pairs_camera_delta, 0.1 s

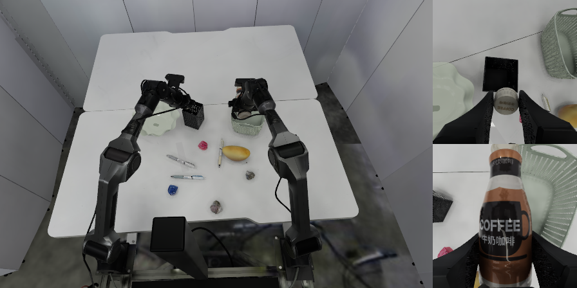R 112 -147 1033, -10 18 98, 99 -5 11, 56. L -127 -164 1015, 34 8 94, 92 19 -35, 30. Camera 963, -1 -52 -86

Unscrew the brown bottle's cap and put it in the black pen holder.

R: position x=+16 y=-2 z=+4 rotation rx=-0.1 ry=+4.1 rz=+4.7 grip=-41 | L: position x=+10 y=-11 z=+15 rotation rx=+6.1 ry=-2.8 rz=+6.3 grip=-30
